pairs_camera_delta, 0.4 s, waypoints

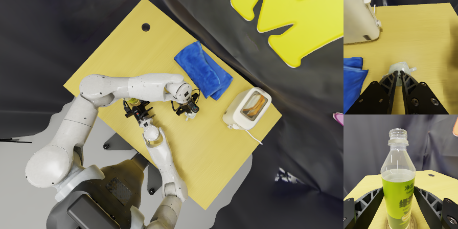R -234 -99 785, -56 -80 20, 82 -57 3, 63. L 111 -21 799, 33 38 86, -71 70 -4, 7. Camera 905, 0 -6 -100

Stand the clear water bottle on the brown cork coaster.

R: position x=+0 y=+0 z=+8 rotation rx=+0.1 ry=+0.1 rz=+0.0 grip=-11 | L: position x=+0 y=+4 z=+8 rotation rx=-0.3 ry=-0.1 rz=-0.2 grip=-7
